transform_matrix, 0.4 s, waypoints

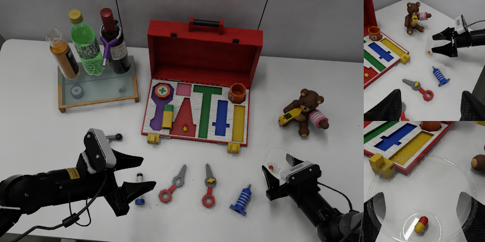R 320 -235 67, 77 46 -44, 51 -86 0, 67. L 197 72 288, 37 -77 -52, -81 -54 22, 54. Camera 4 -22 954, 42 4 -91, 10 -99 0
right matrix: 0.375 0.515 0.771 0.320 0.222 -0.857 0.465 -0.235 0.900 -0.003 -0.435 0.067; gripper: 0.067
left matrix: 0.449 -0.813 0.371 0.197 -0.338 -0.538 -0.772 0.072 0.827 0.221 -0.517 0.288; gripper: 0.054

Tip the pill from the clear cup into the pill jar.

right matrix: 0.372 0.513 0.773 0.320 0.217 -0.858 0.465 -0.236 0.902 -0.005 -0.431 0.083; gripper: 0.064
left matrix: 0.450 -0.814 0.366 0.197 -0.341 -0.536 -0.772 0.071 0.825 0.223 -0.519 0.288
